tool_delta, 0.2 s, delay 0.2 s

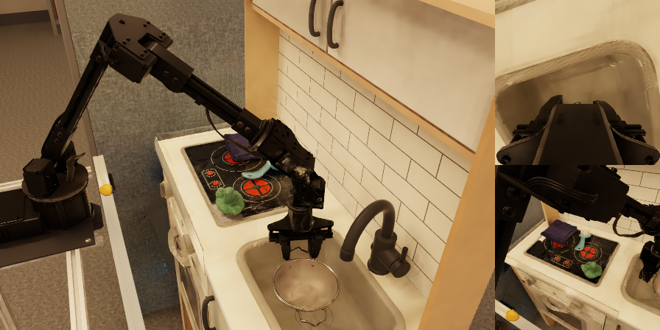R 79 512 518, 2 100 0, 100 -2 7, 35. Camera 592, 0 56 83, 100 0 0

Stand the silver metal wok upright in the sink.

R497494546502501477465
